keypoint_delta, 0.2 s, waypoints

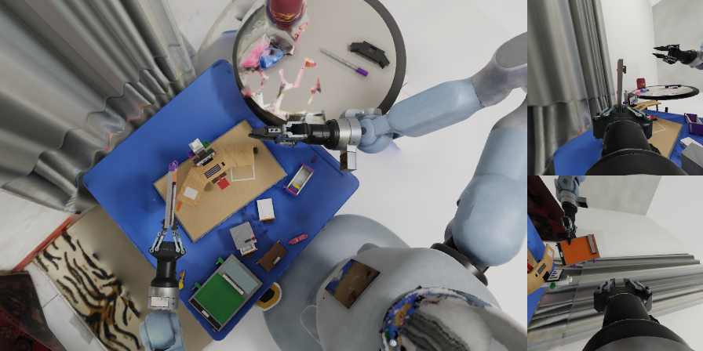R -17 902 234, -96 -27 -6, 27 -96 4, 26. L -237 1088 76, 4 4 100, 99 16 -5, 10. Camera 1304, 0 99 15, 100 0 0

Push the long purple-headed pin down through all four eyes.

R514502512498506511500498520 L470518502506513497526517499
